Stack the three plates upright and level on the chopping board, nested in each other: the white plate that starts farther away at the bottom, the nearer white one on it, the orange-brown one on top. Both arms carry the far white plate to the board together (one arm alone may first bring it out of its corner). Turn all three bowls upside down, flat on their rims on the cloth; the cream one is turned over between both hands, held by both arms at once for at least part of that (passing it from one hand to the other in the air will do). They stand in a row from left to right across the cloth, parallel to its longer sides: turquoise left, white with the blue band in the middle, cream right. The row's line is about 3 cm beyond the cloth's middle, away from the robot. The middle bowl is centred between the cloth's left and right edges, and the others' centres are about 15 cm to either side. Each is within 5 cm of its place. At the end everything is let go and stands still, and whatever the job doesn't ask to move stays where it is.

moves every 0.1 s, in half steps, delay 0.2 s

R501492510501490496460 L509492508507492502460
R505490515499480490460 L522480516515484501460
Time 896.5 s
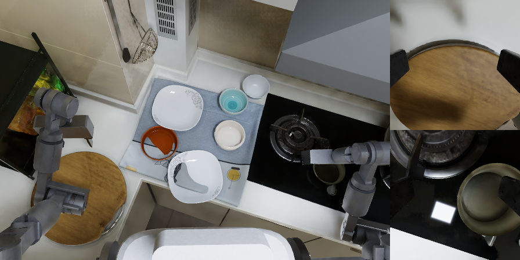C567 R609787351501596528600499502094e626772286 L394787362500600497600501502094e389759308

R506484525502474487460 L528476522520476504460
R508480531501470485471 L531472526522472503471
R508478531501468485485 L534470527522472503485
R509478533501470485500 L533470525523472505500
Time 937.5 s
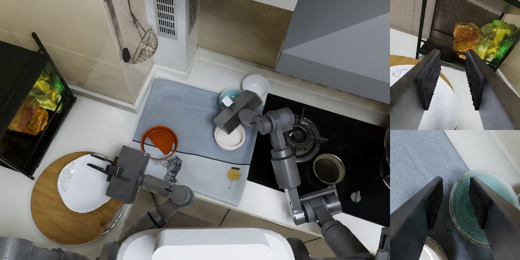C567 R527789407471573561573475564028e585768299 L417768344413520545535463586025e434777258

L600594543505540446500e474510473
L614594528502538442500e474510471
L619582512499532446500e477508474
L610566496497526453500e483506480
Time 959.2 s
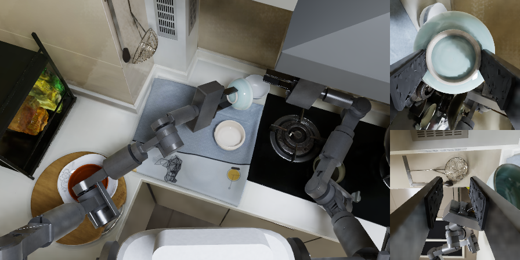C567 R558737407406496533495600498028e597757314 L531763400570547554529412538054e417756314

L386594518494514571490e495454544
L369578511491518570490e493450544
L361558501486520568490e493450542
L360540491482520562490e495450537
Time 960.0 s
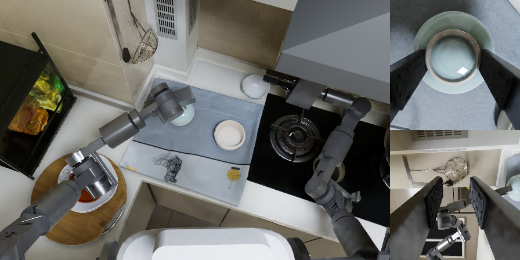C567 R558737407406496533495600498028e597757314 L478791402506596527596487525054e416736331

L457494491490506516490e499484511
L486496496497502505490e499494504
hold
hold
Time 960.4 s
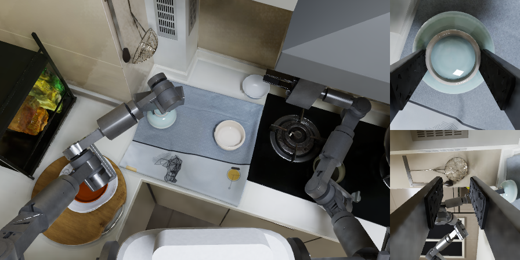C567 R558737407406496533495600498028e597757314 L467790400495598520598500520054e415732333

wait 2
L498514501
L498524501
L500528500
L498526501501502502490
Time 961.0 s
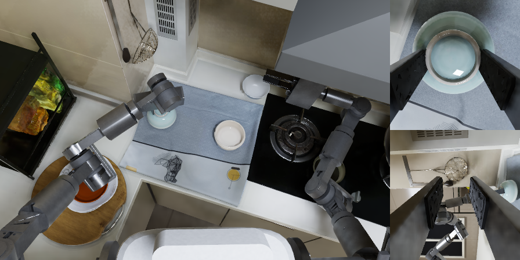C567 R558737407406496533495600498028e597757314 L468792400496598520598500520054e415732333

L498518501
L500514500
L500506500500500500514
L500502500500500500511
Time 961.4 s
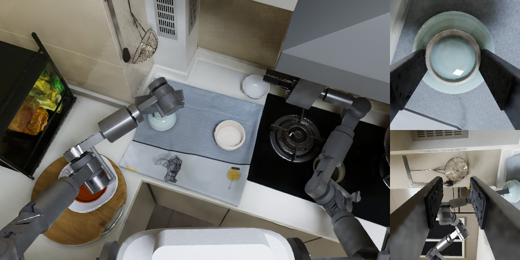C567 R558737407406496533495600498028e597757314 L468796400495598521598501520054e415734332

L500500500500500500507
hold
hold
hold
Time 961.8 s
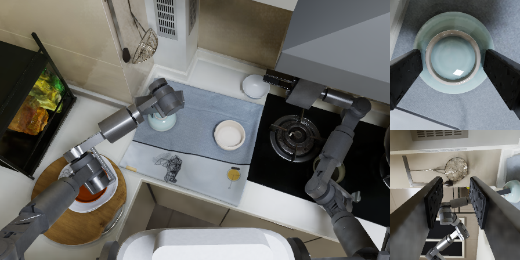C567 R558737407406496533495600498028e597757314 L467796400495598521598501520064e415734332

hold
L500488500
L500476500
L500458500
L500444500
L501450502
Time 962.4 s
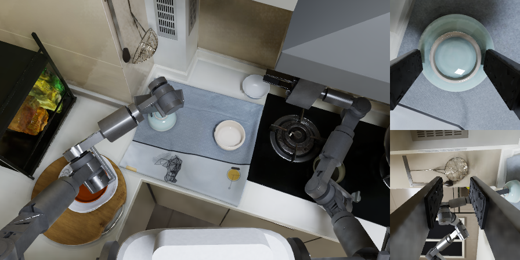C567 R558737407406496533495600498028e597757314 L467792400494598520598502520064e415732333

L501462502
L500482500
hold
hold
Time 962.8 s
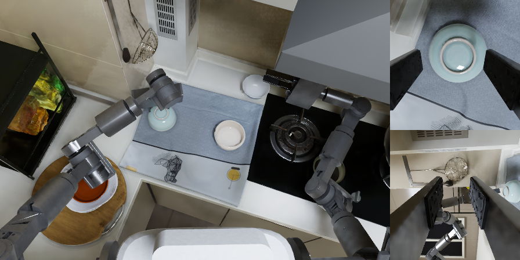C567 R558737407406496533495600498028e597757314 L466784400494598521598502520064e415729335

hold
L535500497503514495500e506504498
L609498486509544482500e515516489
L663494470515564474500e520524483
L635490469513550477500e517520486
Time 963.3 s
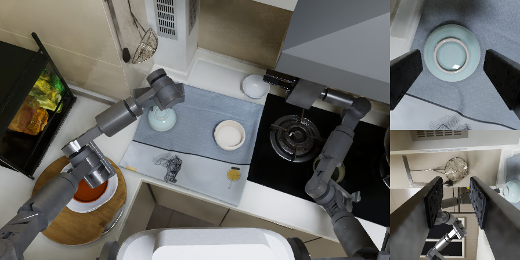C567 R558737407406496533495600498028e597757314 L476784399503597524600495505064e416730334

L560494483505520490500e506510494
L511500496
hold
hold
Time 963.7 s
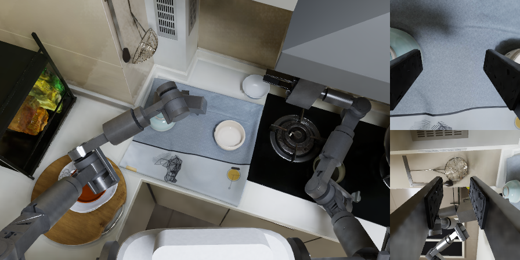C567 R558737407406496533495600498028e597757314 L494782395519595527597486482064e419733332

hold
L506504500504504499500e499506496
L527512500509516495500e501518489
L551524500513530494500e506530481
L571528498520538491500e512538473
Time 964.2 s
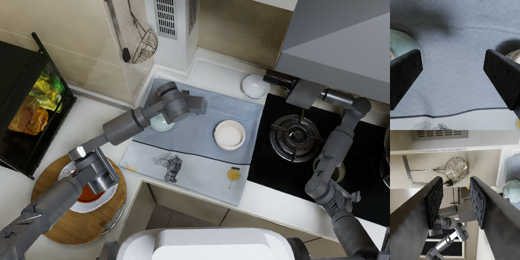C567 R558737407406496533495600498028e597757314 L497783395522593528596485476064e419735331

L584526494526544489500e512546465
L587522489529546491500e513546462
L587518484530544490500e515546462
L573512485529538493500e512540465
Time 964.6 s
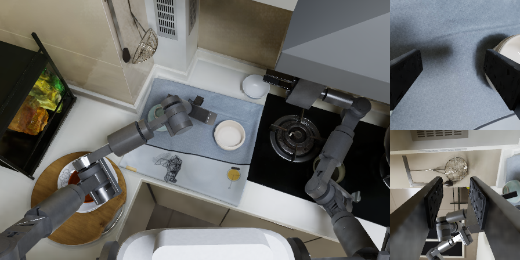C567 R558737407406496533495600498028e597757314 L513789395537586535582487444064e421743325

L556506486523528494500e510530472
L534502489513516496500e507516483
L513502496504506499500e502506493
L504500499
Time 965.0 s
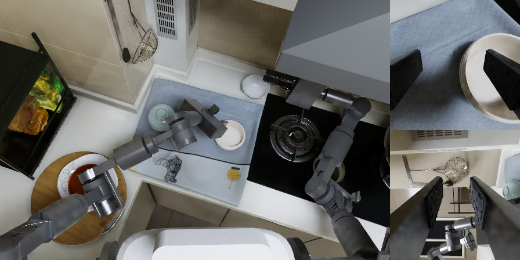C567 R558737407406496533495600498028e597757314 L525791392549577540567495426064e423749319

hold
hold
hold
L500500500500500500464
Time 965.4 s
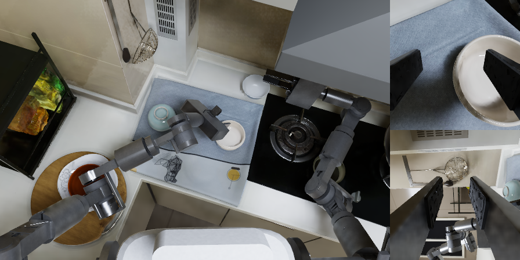C567 R558737407406496533495600498028e597757314 L526791392550577539566495425064e423750319

L498500501500500500464
L500500500500500500483
hold
hold
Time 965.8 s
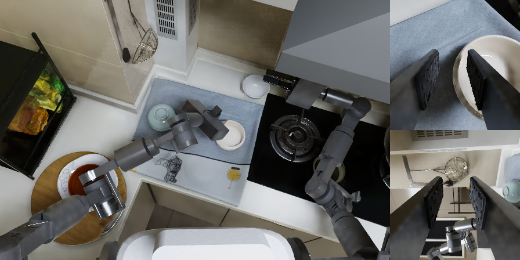C567 R558737407406496533495600498028e597757314 L526790392550577539566495425028e423750318

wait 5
L502510499
L504522499
L504526499
L503526497e510520478
L501526497e509522476
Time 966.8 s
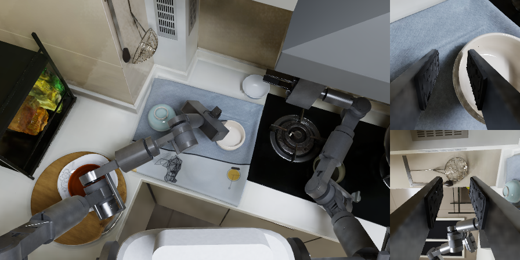C567 R558737407406496533495600498028e597757314 L527794392550577539566495425028e424751317

L503528497
L502528499
L502518499
L500506500501500497472
